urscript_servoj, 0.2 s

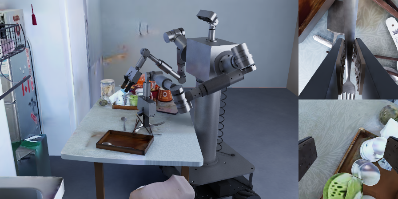R joints 84 -102 -60 -133 24 94 -6, 372 -440 154, 56 0 -83, 1 -100 0, 78. L joints 15 94 -21 -83 -68 86 -101, 374 15 70, 4 1 -100, 14 -99 0, 9. Camera 936 1614 847, -32 -88 -34, -94 34 0
servoj([1.4633, -1.7886, -1.0490, -2.3297, 0.4186, 1.6381, -0.1092]) # right
rq_move(0) # right
servoj([0.2673, 1.6327, -0.3694, -1.4510, -1.1818, 1.4940, -1.7625]) # left
rq_move(226) # left

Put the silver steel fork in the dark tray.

servoj([0.2632, 1.6152, -0.3702, -1.4058, -1.2045, 1.4789, -1.6088]) # left
rq_move(248) # left
